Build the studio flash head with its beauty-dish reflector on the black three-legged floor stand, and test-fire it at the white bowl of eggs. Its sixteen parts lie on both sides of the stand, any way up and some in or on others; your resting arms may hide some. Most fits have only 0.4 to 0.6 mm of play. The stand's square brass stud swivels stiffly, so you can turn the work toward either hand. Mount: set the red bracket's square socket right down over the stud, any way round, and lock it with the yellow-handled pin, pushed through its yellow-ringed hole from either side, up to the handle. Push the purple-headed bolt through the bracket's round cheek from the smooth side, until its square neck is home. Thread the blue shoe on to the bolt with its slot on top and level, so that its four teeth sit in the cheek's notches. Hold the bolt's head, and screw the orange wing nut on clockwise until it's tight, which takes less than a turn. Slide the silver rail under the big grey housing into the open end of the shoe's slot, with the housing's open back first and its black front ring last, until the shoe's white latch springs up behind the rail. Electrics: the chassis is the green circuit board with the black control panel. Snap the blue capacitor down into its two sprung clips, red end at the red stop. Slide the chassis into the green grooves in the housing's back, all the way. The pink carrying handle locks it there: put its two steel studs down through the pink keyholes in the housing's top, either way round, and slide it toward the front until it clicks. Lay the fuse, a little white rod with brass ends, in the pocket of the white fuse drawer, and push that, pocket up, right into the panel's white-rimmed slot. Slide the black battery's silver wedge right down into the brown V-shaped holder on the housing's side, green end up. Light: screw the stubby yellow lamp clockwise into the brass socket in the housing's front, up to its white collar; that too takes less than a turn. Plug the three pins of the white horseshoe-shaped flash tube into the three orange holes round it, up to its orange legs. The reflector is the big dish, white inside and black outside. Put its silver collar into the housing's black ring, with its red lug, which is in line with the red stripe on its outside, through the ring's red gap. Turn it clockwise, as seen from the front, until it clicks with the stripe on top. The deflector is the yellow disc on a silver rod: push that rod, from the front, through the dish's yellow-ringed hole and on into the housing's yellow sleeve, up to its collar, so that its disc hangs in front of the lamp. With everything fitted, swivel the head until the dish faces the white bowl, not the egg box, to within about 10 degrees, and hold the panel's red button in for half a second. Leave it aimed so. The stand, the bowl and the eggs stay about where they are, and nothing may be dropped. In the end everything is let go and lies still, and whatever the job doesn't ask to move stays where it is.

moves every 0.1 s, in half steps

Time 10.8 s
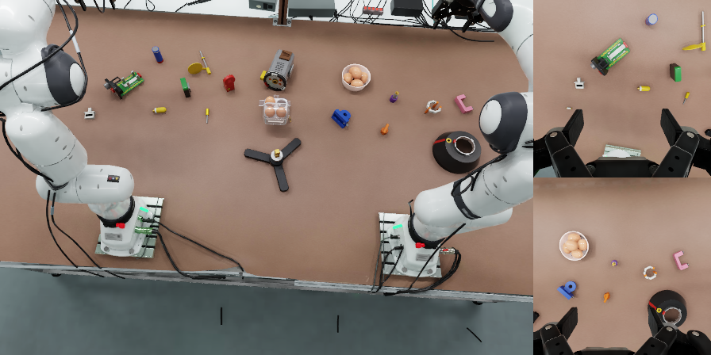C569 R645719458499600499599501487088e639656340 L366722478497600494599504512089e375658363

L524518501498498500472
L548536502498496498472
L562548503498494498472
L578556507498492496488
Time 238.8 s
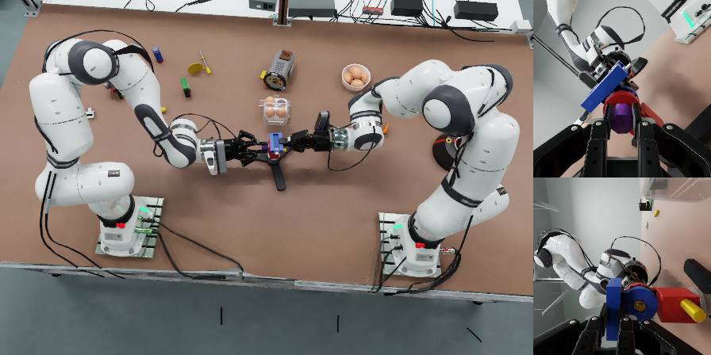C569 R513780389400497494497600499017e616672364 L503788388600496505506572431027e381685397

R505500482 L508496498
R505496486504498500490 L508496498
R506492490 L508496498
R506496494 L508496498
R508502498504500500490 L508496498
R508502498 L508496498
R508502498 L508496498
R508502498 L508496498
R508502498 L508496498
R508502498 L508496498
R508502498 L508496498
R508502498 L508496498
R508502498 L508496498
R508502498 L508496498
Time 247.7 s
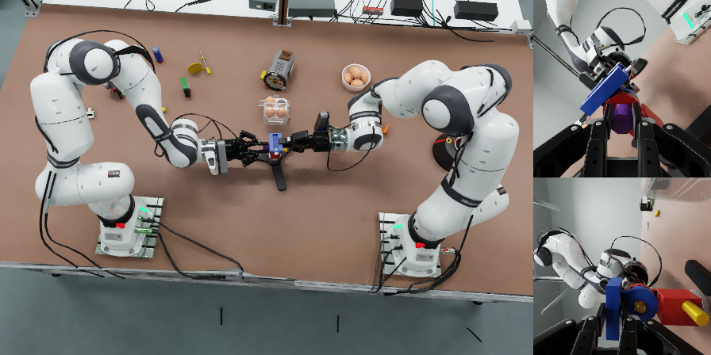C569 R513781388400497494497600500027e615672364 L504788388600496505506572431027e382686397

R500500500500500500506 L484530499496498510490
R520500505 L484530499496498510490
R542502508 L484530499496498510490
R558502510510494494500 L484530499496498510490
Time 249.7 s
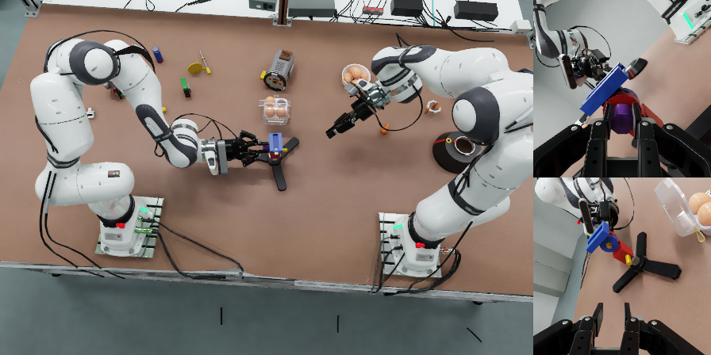C569 R559784398426550455507572569030e629661351 L504788388600496505506572431027e382686397

R567488521524482493500 L484530499496498510490
R573486525526480493500 L484530499496498510490
R583486527530478491500 L484530499496498510490
R569486521524482493500 L484530499496498510490
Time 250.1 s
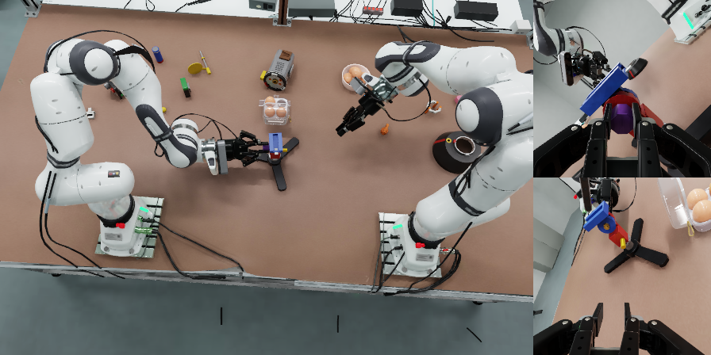C569 R569786402435560454501562578030e630660350 L504788388600496505506572431027e382686397

R575484527526480493500 L484530499496498510490
R583486529530476491500 L484530499496498510490
R569486523524482493500 L484530499496498510490
R575486525526480493500 L484530499496498510490
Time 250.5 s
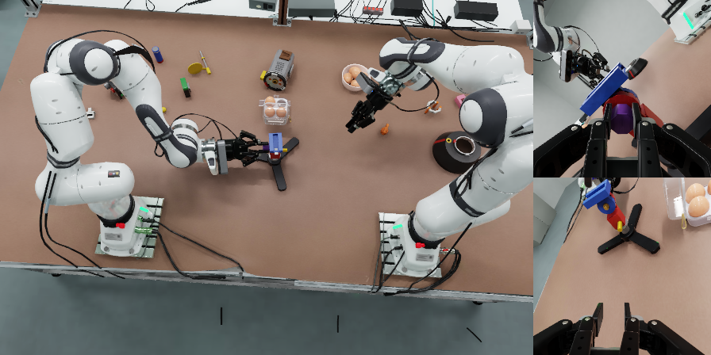C569 R579786406443569455494552585030e631659348 L504788388600496505506572431027e382686397

R583488525528476491500 L484530499496498510490
R567488519522480493500 L484530499496498510490
R571488521524478493500 L484530499496498510490
R579490525528474491500 L484530499496498510490
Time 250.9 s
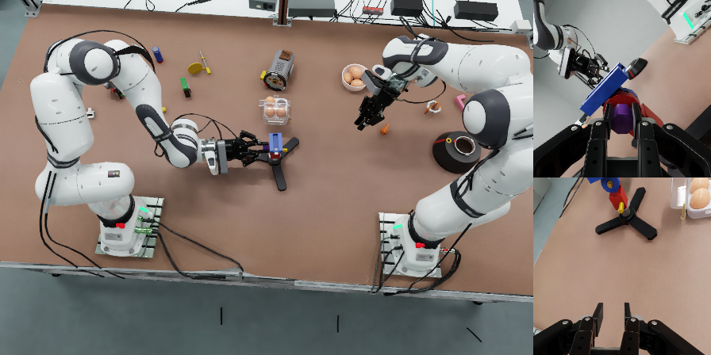C569 R588787409453577457485541590030e633659346 L504788388600496505506572431027e382686397

R591494528532468491500 L484530499496498510490
R595494530534466489500 L484530499496498510490
R595496528534466489500 L484530499496498510490
R591498524534464489500 L484530499496498510490
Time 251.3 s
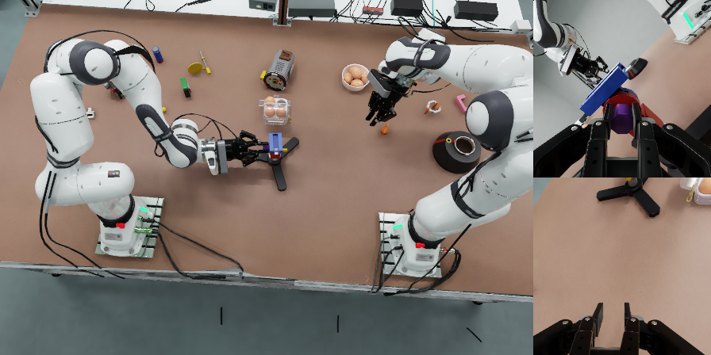C569 R600789416466586463469527591030e634658345 L504788388600496505506572431027e382686397

R587502518534464489500 L484530499496498510490
R585506513532462489500 L484530499496498510490
R580510507532462489500 L484530499496498510490
R576510503532462489500 L484530499496498510490
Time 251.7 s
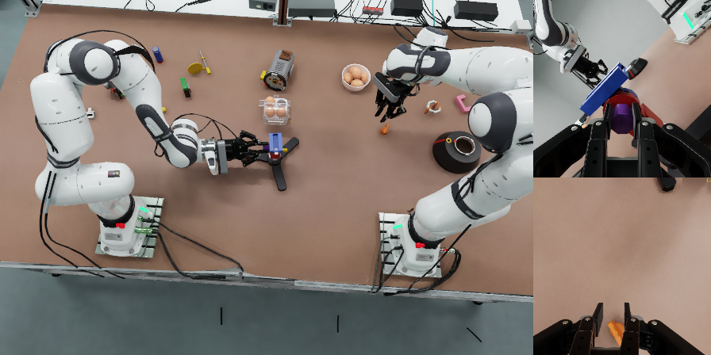C569 R611792421479594472451514586030e634657343 L504788388600496505506572431027e382686397

R570512501530462489500 L484530499496498510490
R566514497530462489500 L484530499496498510490
R558516494528462489500 L484530499496498510490
R552516490528462489500 L484530499496498510490
